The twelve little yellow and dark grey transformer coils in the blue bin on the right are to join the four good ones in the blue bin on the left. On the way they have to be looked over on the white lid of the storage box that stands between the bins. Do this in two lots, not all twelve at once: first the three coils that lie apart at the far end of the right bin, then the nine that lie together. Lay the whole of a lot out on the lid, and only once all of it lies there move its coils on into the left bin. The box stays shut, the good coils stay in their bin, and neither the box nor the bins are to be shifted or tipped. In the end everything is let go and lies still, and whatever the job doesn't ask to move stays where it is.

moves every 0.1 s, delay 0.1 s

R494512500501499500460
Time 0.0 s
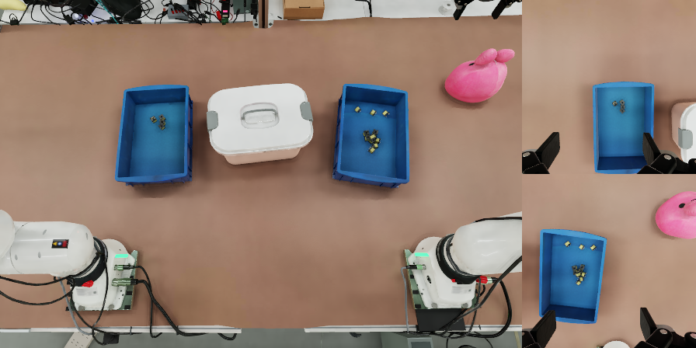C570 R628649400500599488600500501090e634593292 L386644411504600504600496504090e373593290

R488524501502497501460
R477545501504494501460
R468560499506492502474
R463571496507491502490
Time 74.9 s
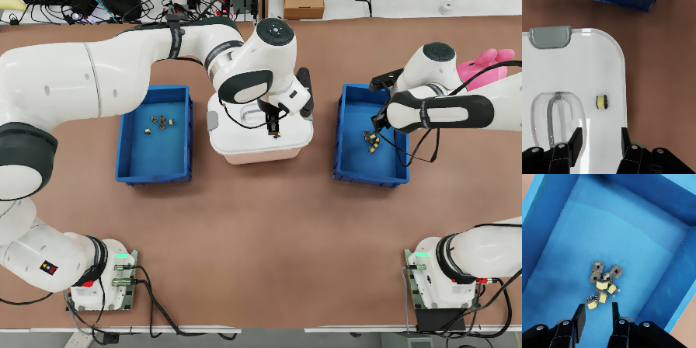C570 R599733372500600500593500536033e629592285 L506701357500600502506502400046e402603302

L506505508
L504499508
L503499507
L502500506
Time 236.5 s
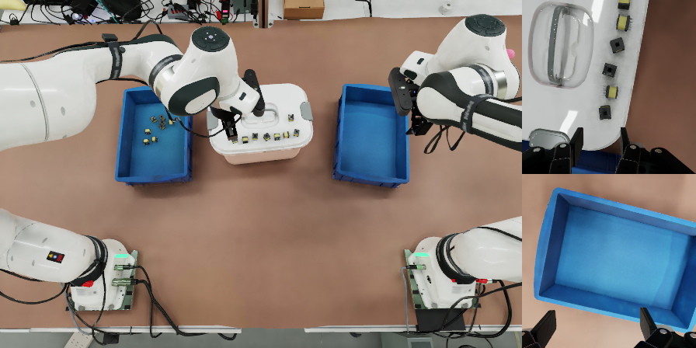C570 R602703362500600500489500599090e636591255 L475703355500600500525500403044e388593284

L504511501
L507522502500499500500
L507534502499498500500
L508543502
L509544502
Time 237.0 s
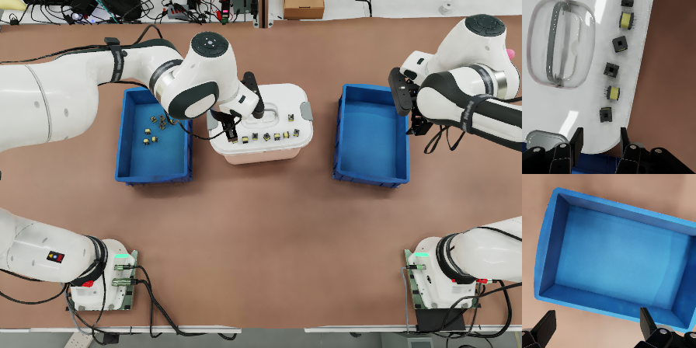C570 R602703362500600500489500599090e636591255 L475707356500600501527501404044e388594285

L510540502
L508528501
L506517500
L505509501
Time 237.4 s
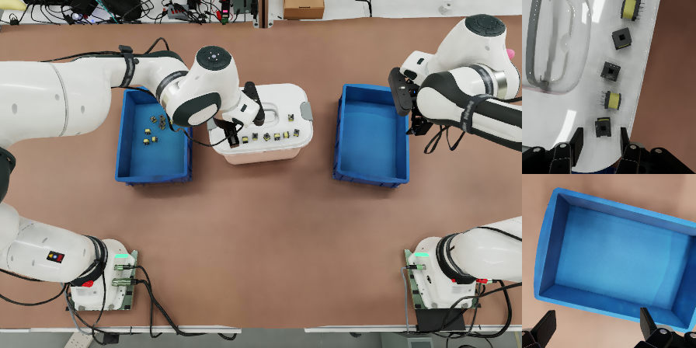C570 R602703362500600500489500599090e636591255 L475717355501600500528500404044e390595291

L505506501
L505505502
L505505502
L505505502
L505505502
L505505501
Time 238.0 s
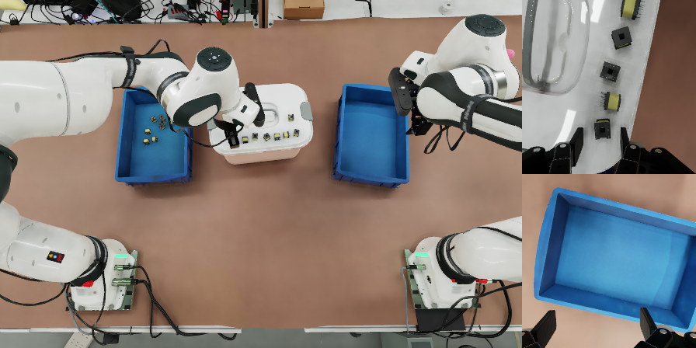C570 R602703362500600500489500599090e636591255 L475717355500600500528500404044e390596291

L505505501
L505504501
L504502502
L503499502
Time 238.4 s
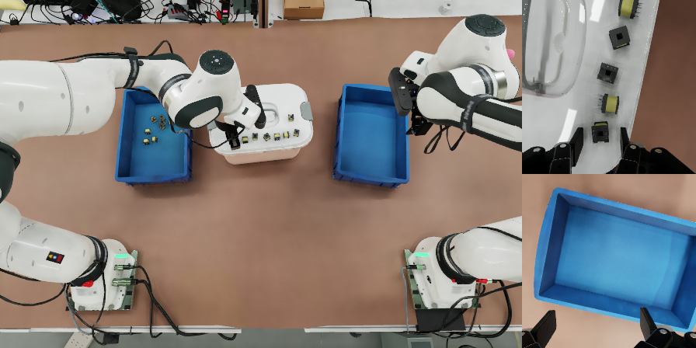C570 R602703362500600500489500599090e636591255 L476719355500600500527500404044e390596292

L502498502
L501497501500499500460
L500498500500500501460
L499499499500500501460
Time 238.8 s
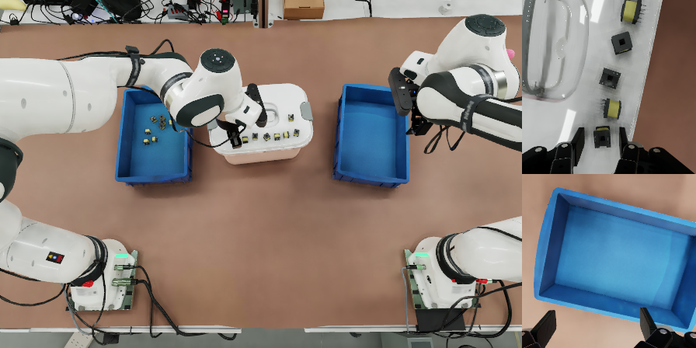C570 R602703362500600500489500599090e636591255 L477719356501600500527500404034e391596293

L498499499500500501475
L498500498500500501486
L498500499500500501486
L498500499500500501486
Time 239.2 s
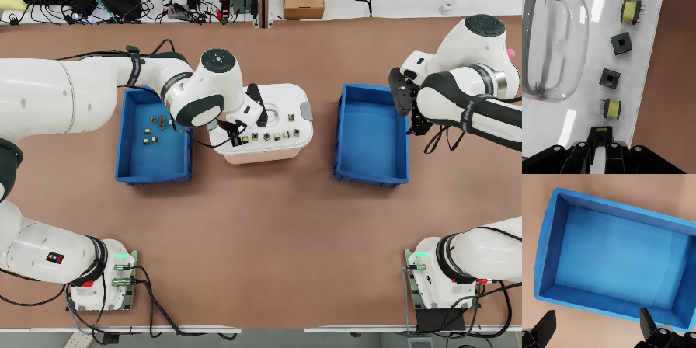C570 R602703362500600500489500599090e636591255 L477719356500600500527500404014e391596293

hold
hold
hold
hold
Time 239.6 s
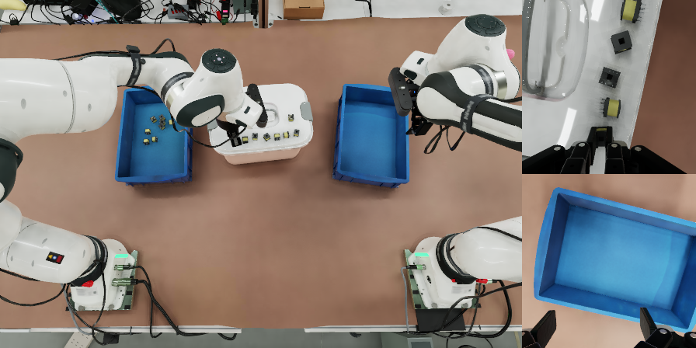C570 R602703362500600500489500599090e636591255 L477719356500600500527500404014e391596293

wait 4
L498487500
L497475501
L481460505500501499490
L466447508500503499490
L441459513500505498490
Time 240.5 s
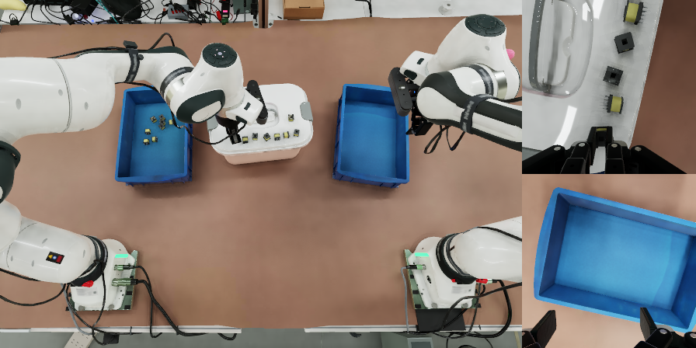C570 R602703362500600500489500599090e636591255 L475714357498600499527500404014e390596291

L421476516501506498490
L412504515501507498490
L408527512501507498490
L414542510501507498490
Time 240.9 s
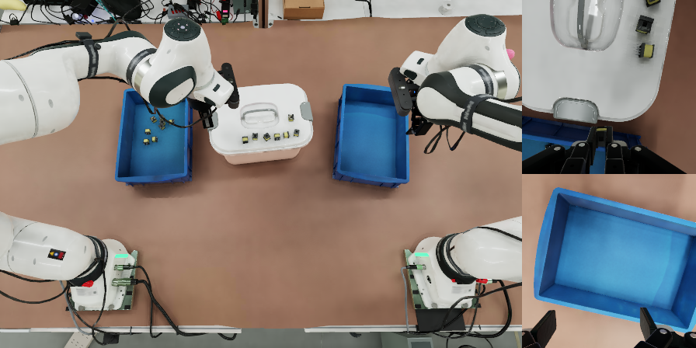C570 R602703362500600500489500599090e636591255 L455708364497600499522500402014e385592282

L420550509501507497490
L426554509501507497490
L429556510501508497490
L435560511501508497490
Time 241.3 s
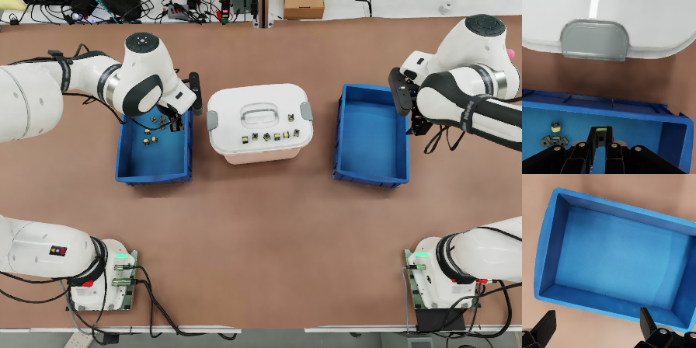C570 R602703362500600500489500599090e636591255 L431722369498600499516500401014e381592282

L440564513501508498490
L451564511501507498490
L462561509500507498490
L476551506500505498490
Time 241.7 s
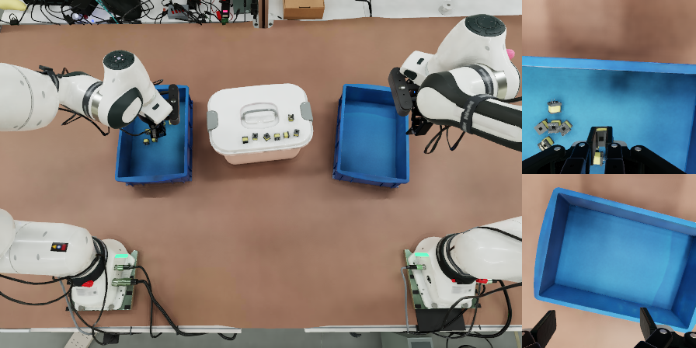C570 R602703362500600500489500599090e636591255 L413739372498600500510500401014e379594291

L485541504500504498490
L493527503501503498490
L497517504502502499490
L499509505
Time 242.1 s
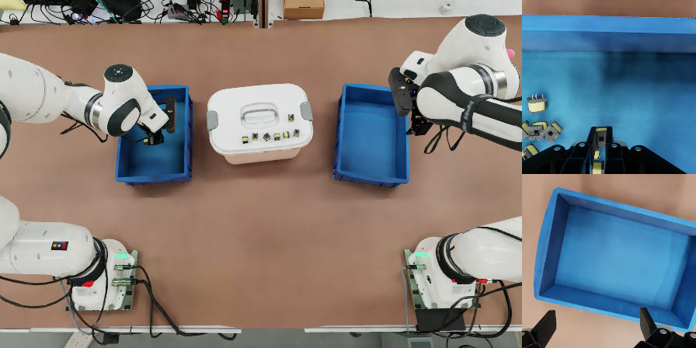C570 R602703362500600500489500599090e636591255 L408752373499600498507498400014e378598302

L499506505
L500504505
L500505504
L501504504
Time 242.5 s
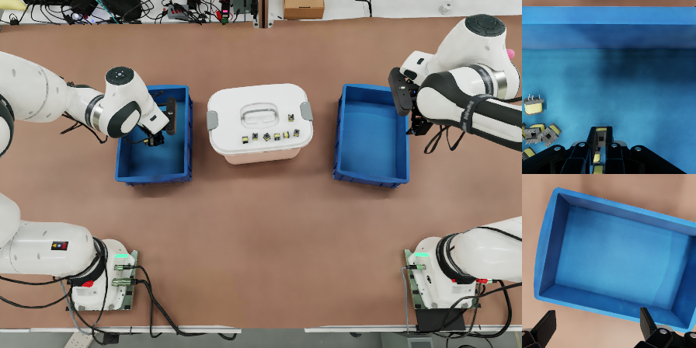C570 R602703362500600500489500599090e636591255 L408753373498600499506499400014e378599304

L501504503
L501504503
L501503504
L501502504
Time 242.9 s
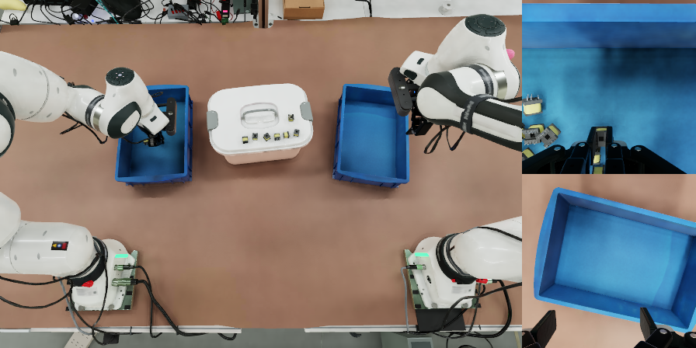C570 R602703362500600500489500599090e636591255 L407754373498600499506499400014e378599305

L501502504
L502502504501500498520
L501502502501500499520
L501502501501500499520
L500501501500500499510
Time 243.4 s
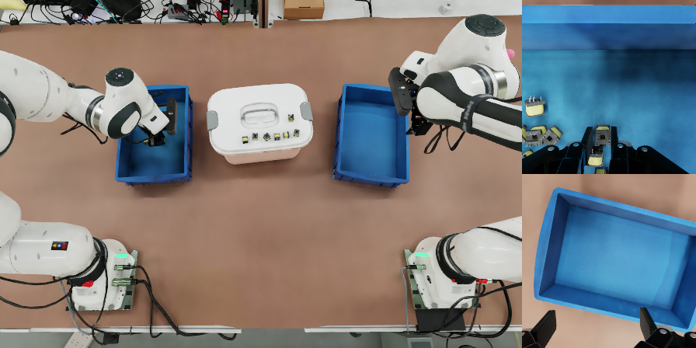C570 R602703362500600500489500599090e636591255 L408754374500600500506500400034e378599305

hold
hold
hold
hold
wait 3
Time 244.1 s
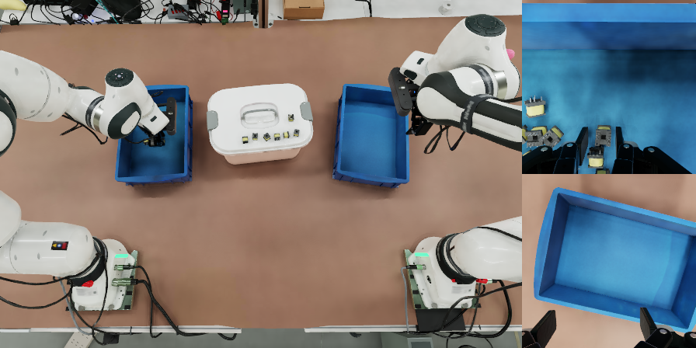C570 R602703362500600500489500599090e636591255 L408755374500600500506500400034e378600306

hold
L501499499
L502499498
L502499498
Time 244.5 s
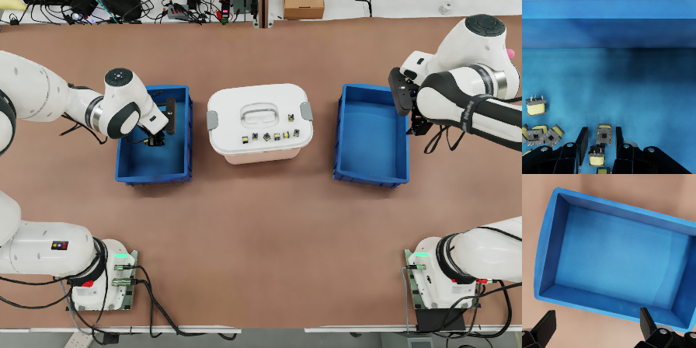C570 R602703362500600500489500599090e636591255 L407755374500600500506500400034e378600306

L501499499
hold
hold
hold
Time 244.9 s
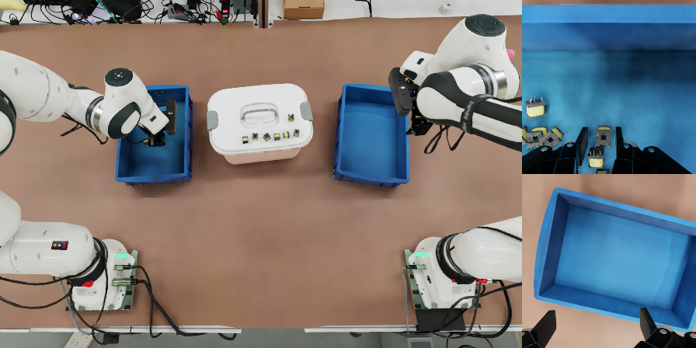C570 R602703362500600500489500599090e636591255 L408755374500600500506500400034e378599306

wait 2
L503486498
L506473497
L518453495501500501513
L528437492502500501513
L541428488502500502512
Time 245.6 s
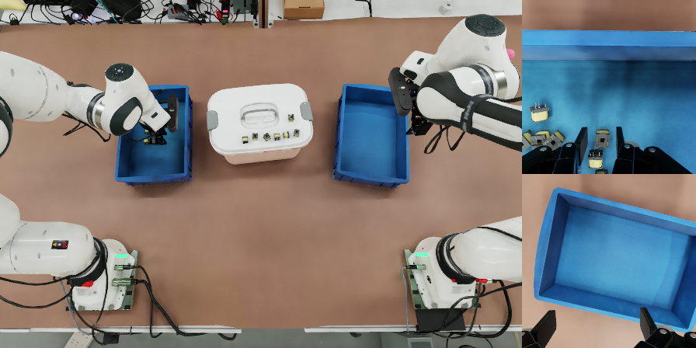C570 R602703362500600500489500599090e636591255 L412749374502600498506498400041e378598302

L549426484502500502500
L556431482502499502500
L561438481502498502500
L564445481502497501500
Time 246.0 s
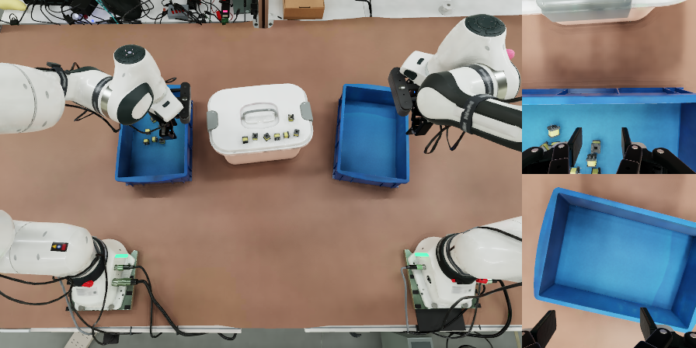C570 R602703362500600500489500599090e636591255 L428729370501600498505498400047e381593287

L566450483502496501500
L568454484501496501500
L569456485501496501500
L571459485501496500500
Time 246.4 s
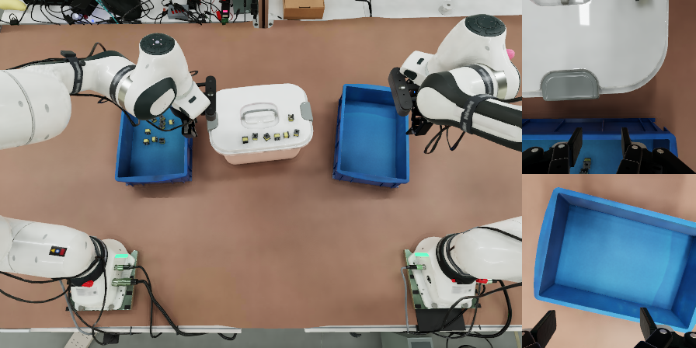C570 R602703362500600500489500599090e636591255 L448714363500600499505499400047e384592280

L573463486501496500500
L572473488500496501500
L571482491500497501500
L557498498500497502500
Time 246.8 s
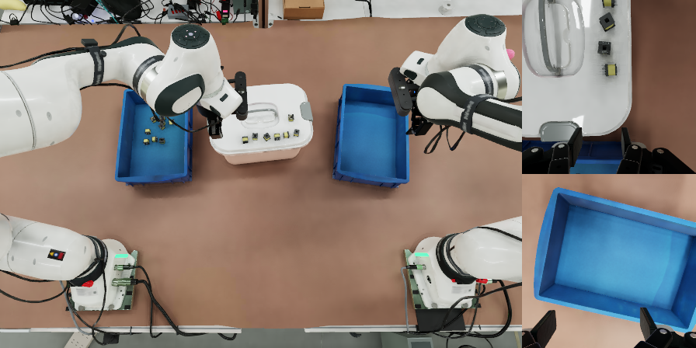C570 R602703362500600500489500599090e636591255 L470702356501600500506500400047e386592280

L545512503500497501500
L527516507500497502500
L514514510500497502500
L507508511501497502500
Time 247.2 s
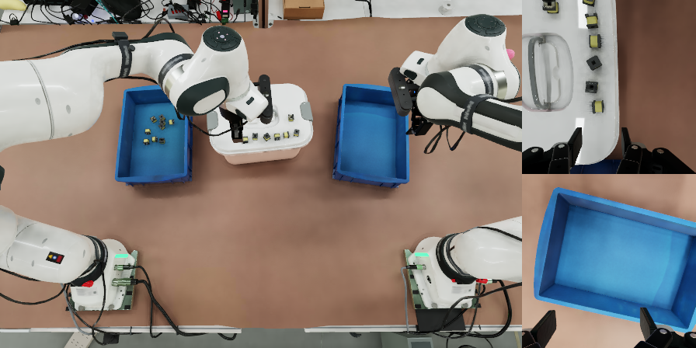C570 R602703362500600500489500599090e636591255 L482702353501600498507498400047e390594287

L503503511502498501500
L501500510503498502500
L500500510504498502500
L500501508503498502500
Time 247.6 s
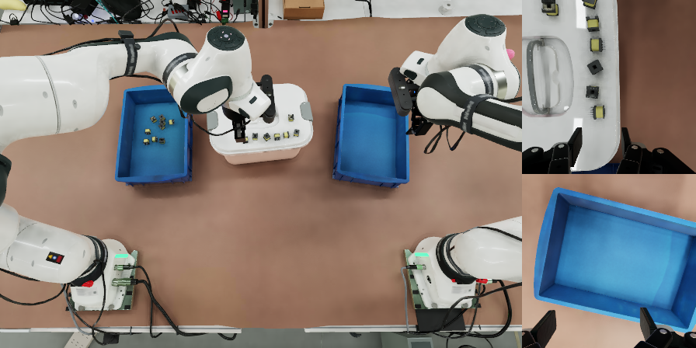C570 R602703362500600500489500599090e636591255 L483703354501600498507498400047e390595289

L501502505
L502503502
L501502501
hold
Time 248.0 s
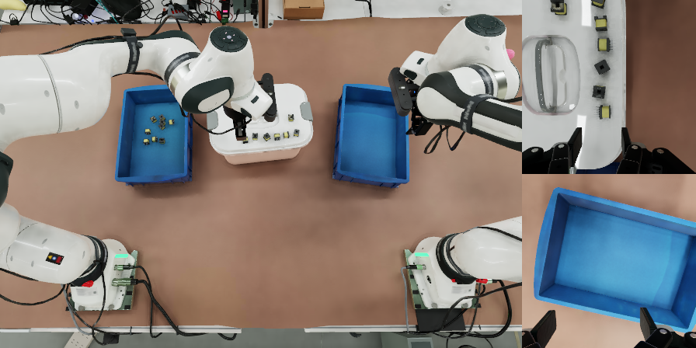C570 R602703362500600500489500599090e636591255 L484704355500600500509500400047e391595290

hold
hold
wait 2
L503510501500499500500
L507521502500498500500
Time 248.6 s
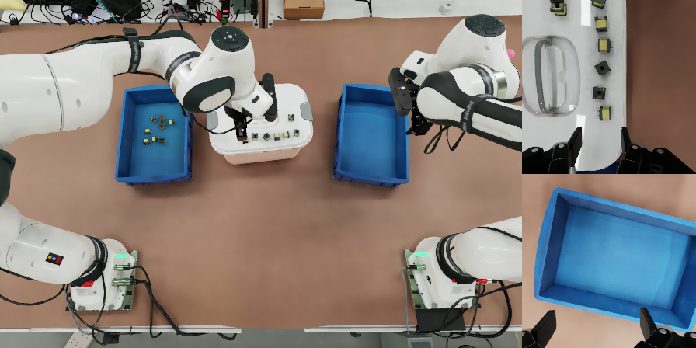C570 R602703362500600500489500599090e636591255 L484704355499600500509500400047e391596291

L507533501500497499500
L509542501500497499500
L507541501
L504537500
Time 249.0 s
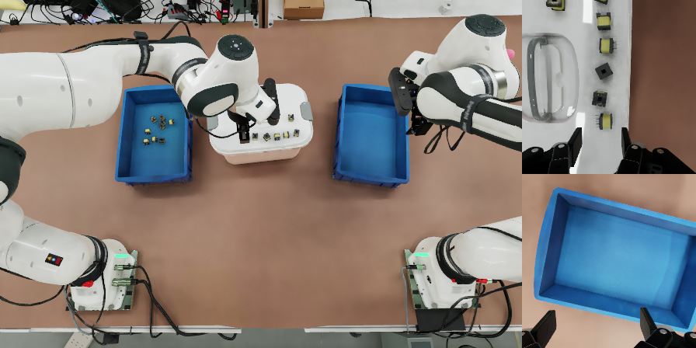C570 R602703362500600500489500599090e636591255 L485711356498600500511500401047e393598295

L501524498
L498512497
L497504497
L496500498
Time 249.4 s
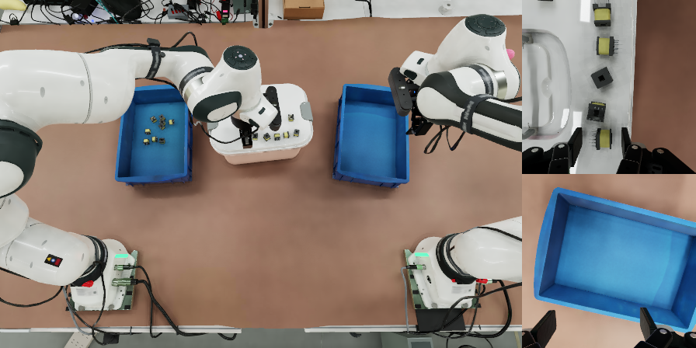C570 R602703362500600500489500599090e636591255 L486719356498600498512498401047e395600300

L496500498
L496500498
L496500498
L496500498
L495500498
L494498498
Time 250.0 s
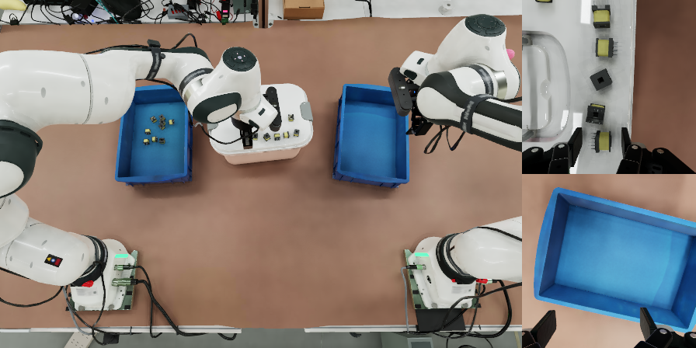C570 R602703362500600500489500599090e636591255 L487719356499600499512499401047e395600300

L494496499
L496496500
L498497501
L499499501
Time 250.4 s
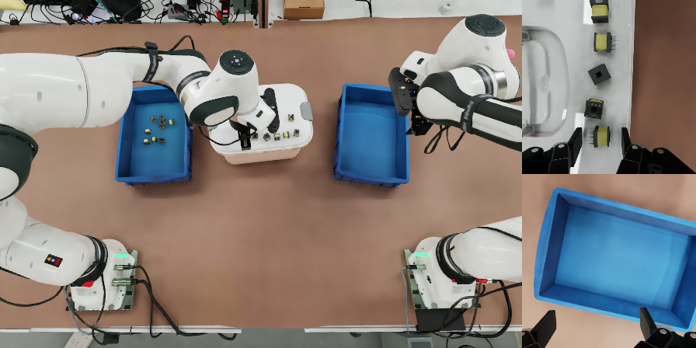C570 R602703362500600500489500599090e636591255 L485719355499600501512501401047e394599298

L501501500499500499460
L501502500498500499460
L502502499498500499460
L503501498498500499472
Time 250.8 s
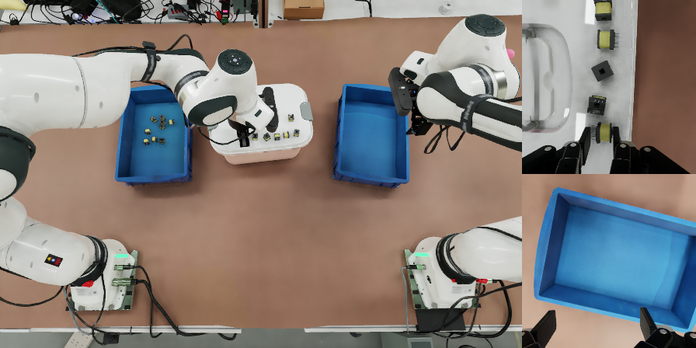C570 R602703362500600500489500599090e636591255 L484718356499600501512501401022e394599297

L504501498498500499485
L504501497498500499485
L504501498499501499485
L504501498
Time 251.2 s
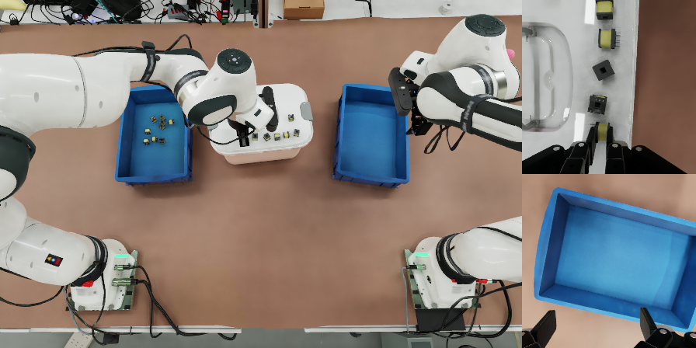C570 R602703362500600500489500599090e636591255 L484718356499600501513501401015e394599297

L503501499
L502501499
L501502500
hold
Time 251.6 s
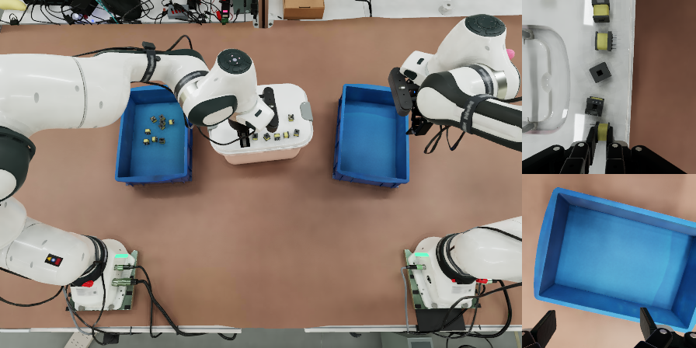C570 R602703362500600500489500599090e636591255 L485718355500600500512500401015e394599297

hold
hold
hold
hold
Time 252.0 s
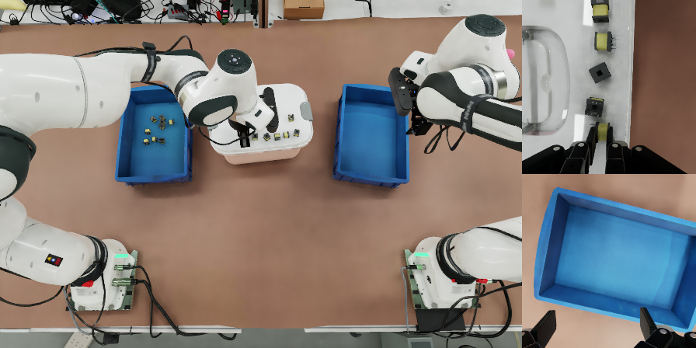C570 R602703362500600500489500599090e636591255 L485719355500600500512500401015e394599297

L499489501
L498478501
L486461504
L473446507
L447449513
L427459516502501503490
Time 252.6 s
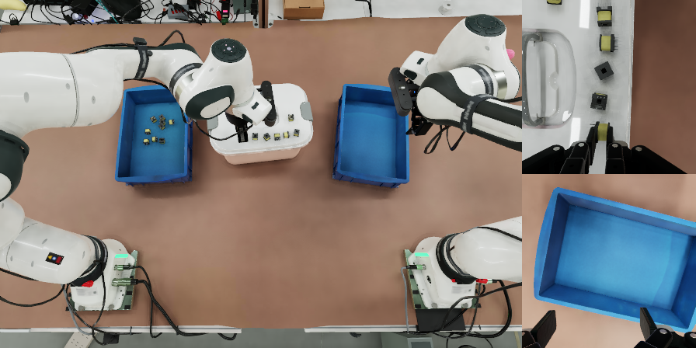C570 R602703362500600500489500599090e636591255 L483712357502600498511497401015e392597295

L414482517503501503490
L407503515502501503490
L409521512502501502490
L414530512
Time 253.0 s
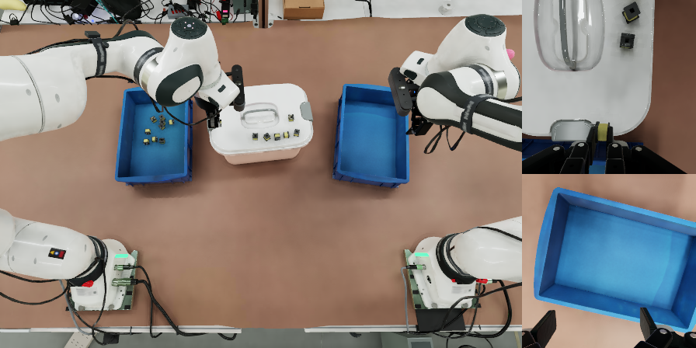C570 R602703362500600500489500599090e636591255 L462708364501600498509498400015e386593285

L420537511
L424540511502501501490
L429544510
L433547511
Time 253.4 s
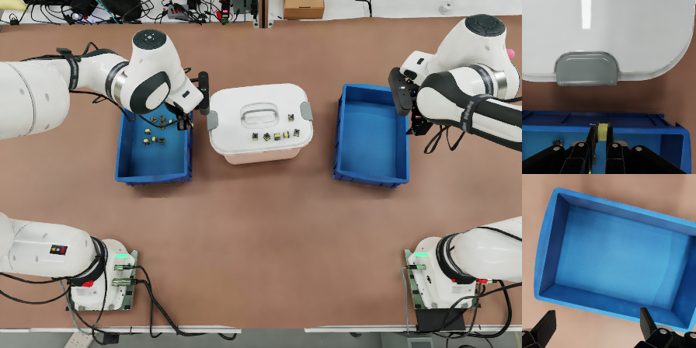C570 R602703362500600500489500599090e636591255 L438721369501600498508498400015e382592284

L441552511502502501490
L447557511502502502490
L460557510501503502490
L470555508500503502490
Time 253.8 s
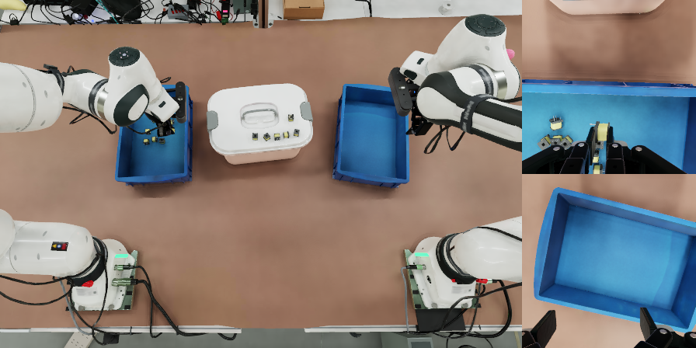C570 R602703362500600500489500599090e636591255 L420736372501600500508500400015e380594290

L482545506
L489536505
L494523505
L497514505
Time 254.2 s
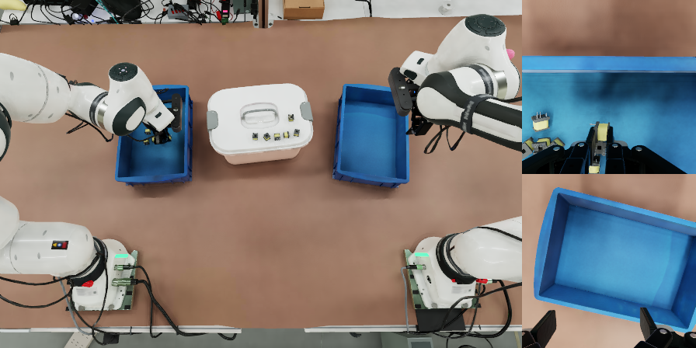C570 R602703362500600500489500599090e636591255 L414750373502600499506499400015e379598302

L498507506
L498504507502499502490
L499503507502499502490
L498503507
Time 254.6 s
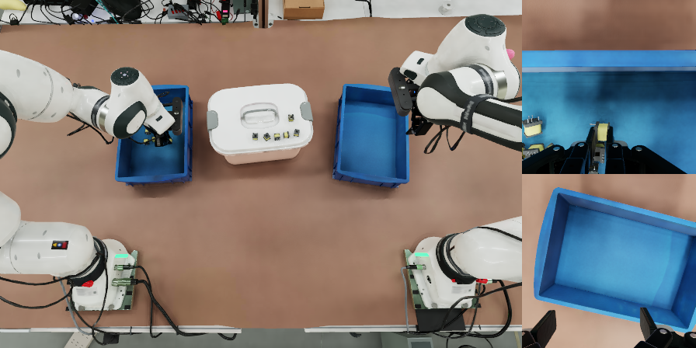C570 R602703362500600500489500599090e636591255 L414753373502600499505499400015e379599305

L498503506
L498503505
L499502505
L499501505
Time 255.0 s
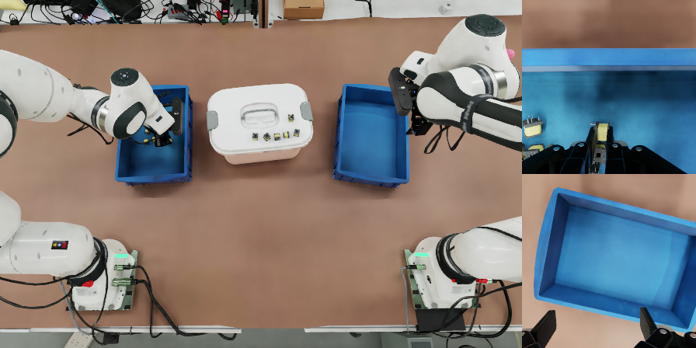C570 R602703362500600500489500599090e636591255 L414754373502600499505499400015e379600306

L499500505501499503490
L499500505501499503490
L500500505501499502518
L501500503500500501518
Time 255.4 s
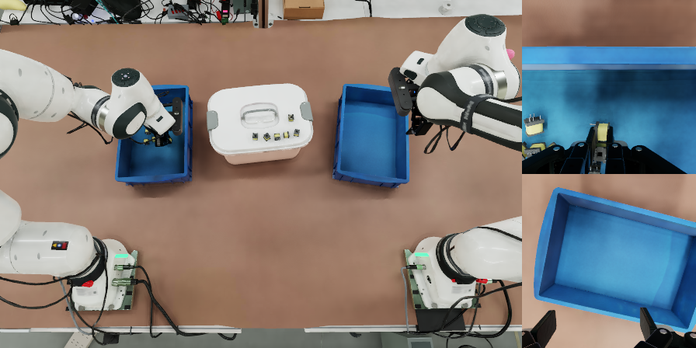C570 R602703362500600500489500599090e636591255 L413754374501600500506500400015e379600306

L500501502500500501518
L499501500499500501509
hold
hold
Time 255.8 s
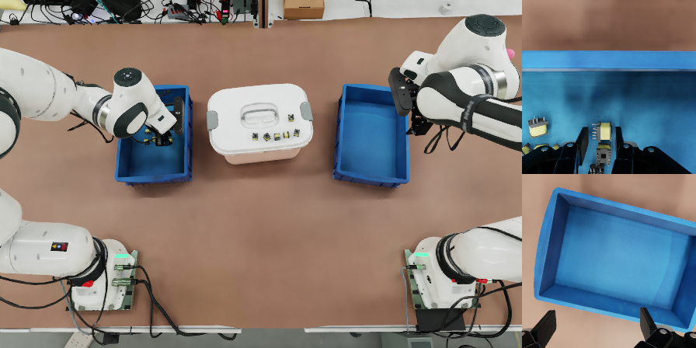C570 R602703362500600500489500599090e636591255 L414754374500600500506500400033e379600307

hold
hold
hold
hold
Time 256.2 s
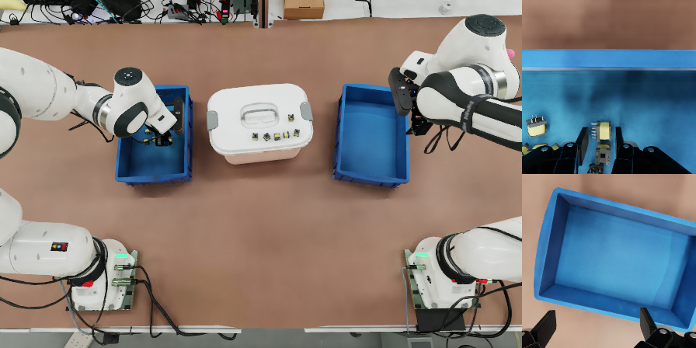C570 R602703362500600500489500599090e636591255 L414754374500600500506500400033e379600307

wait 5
L502484500
L503470499
L513447497501500500511
L521428494501500499511
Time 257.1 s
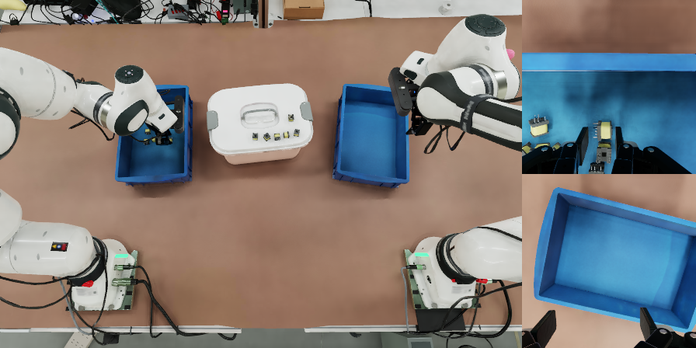C570 R602703362500600500489500599090e636591255 L414752375499600499507499400034e379599305

L534419489501501499510
L543417485
L554425482
L563435480
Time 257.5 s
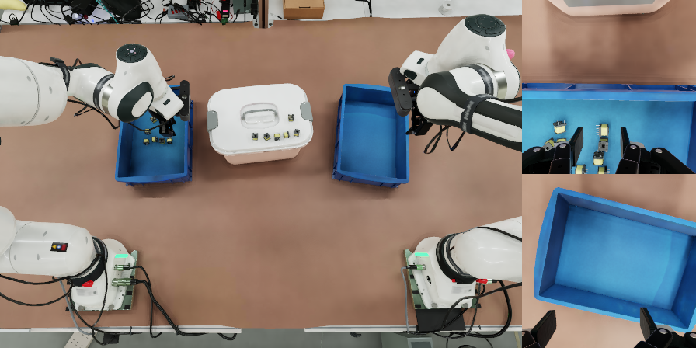C570 R602703362500600500489500599090e636591255 L425731373499600499506499400044e381594291

L570447480
L574455480
L578462481
L580466482
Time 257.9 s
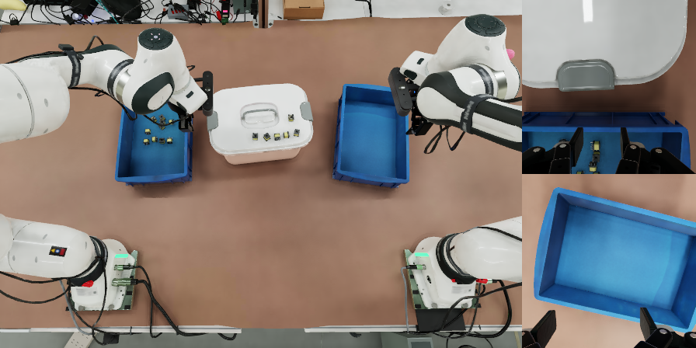C570 R602703362500600500489500599090e636591255 L445714368498600501505501400044e383592282

L584472483
L586479485
L584487488
L581494490
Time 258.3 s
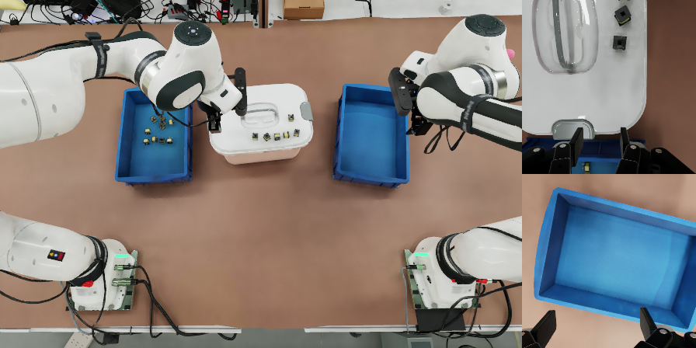C570 R602703362500600500489500599090e636591255 L469703361499600502506502400044e387593284

L568502494497501499500
L556508497497501499500
L536509500
L521507502
